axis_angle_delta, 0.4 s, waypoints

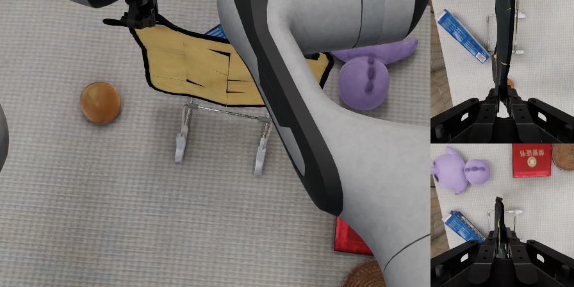R 576 -90 339, -2 -1 -100, -100 4 2, 9. L 583 122 342, -2 0 -100, -100 3 2, 9. Camera 183 -29 1103, 29 4 -96, 15 -99 0

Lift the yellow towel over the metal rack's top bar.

right position: -0.2 -0.1 0.2; rotation: 0.32 -0.89 0.34 1.5; gripper: 0.0
left position: -0.3 -0.2 -0.2; rotation: 0.10 -0.99 -0.07 1.3; gripper: 0.0
